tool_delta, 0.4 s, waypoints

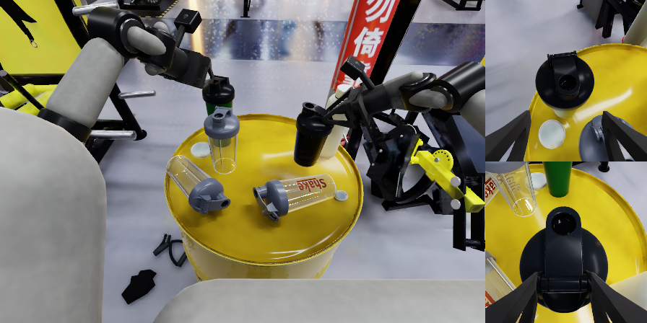R 219 344 504, -69 62 37, 47 0 88, 43. L -104 273 567, 36 62 70, 89 1 -46, 63. Base. Camera 545, 0 71 70, 100 -1 0

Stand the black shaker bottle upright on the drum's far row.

R477503508497500504457 L500500500499499500501 B500500500
